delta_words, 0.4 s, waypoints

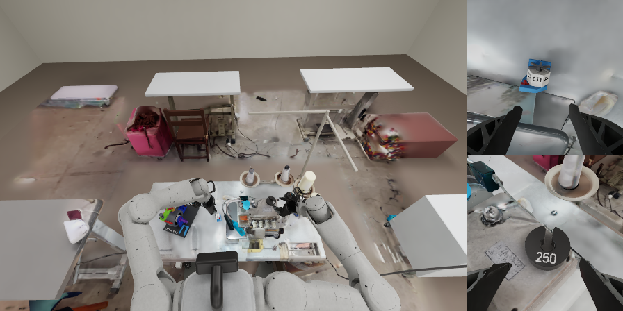R 216 958 497, -50 71 50, 71 0 71, 69. L -135 1080 525, 27 96 6, -30 3 95, 51. Camera 1216, -2 75 66, 100 2 0

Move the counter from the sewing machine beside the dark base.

R open 1 L right 14 down 37 near 10 tipaway 1 cw 11 tipleft 1 open 6
